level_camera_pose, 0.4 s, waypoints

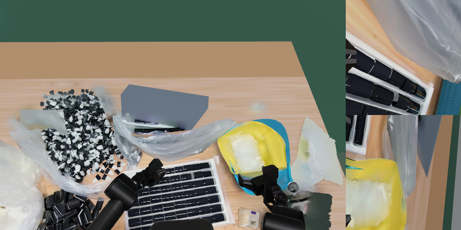R 354 998 299, -24 57 79, 96 1 29, 107. L -29 1173 338, 56 70 43, 61 0 -79, 6. Camera 1251, 2 87 50, 100 -2 0
R589749325476557579596501529107 L493793335556570543561500421006

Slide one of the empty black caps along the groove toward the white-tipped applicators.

L496794337557570542559500419006
